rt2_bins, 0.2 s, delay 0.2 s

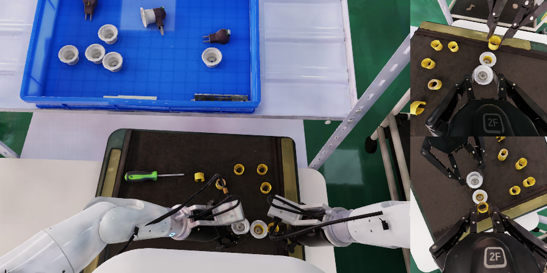R 418 -191 106, 13 38 -91, 94 -33 0, 23. L 425 -112 68, 19 -64 -74, -96 -29 0, 47. Camera 222 -29 1033, 43 3 -90, 7 -100 0

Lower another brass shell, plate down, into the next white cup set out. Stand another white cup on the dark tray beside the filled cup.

0 128 128 128 128 128 128 226 128 128 122 128 127 128 161
